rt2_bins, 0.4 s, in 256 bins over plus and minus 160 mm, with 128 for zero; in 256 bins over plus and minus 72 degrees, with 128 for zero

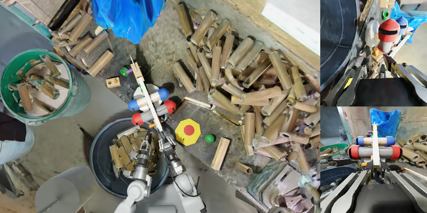R 491 -5 148, 91 34 -25, 35 -94 0, 20. L 467 53 126, 89 -23 -40, 44 17 88, 35. Camera 518 -3 1321, 8 0 -100, -2 -100 0

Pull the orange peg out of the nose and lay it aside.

0 128 128 125 128 128 128 255 143 125 121 128 128 128 168
